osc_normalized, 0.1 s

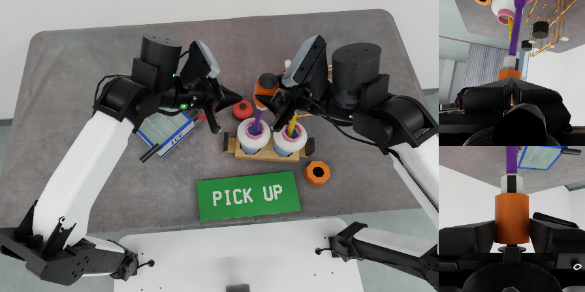R 319 -78 338, 55 66 -51, -76 64 1, 42. L 309 -20 325, 13 -86 -49, 97 22 -14, 0. Camera 35 33 796, 35 -2 -94, -8 -100 -1

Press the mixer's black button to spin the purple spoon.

[0.001, 0.003, -0.081, 0.000, 0.000, 0.000, 0.39, 0.000, 0.000, 0.000, 0.000, 0.000, 0.000, 1.00]
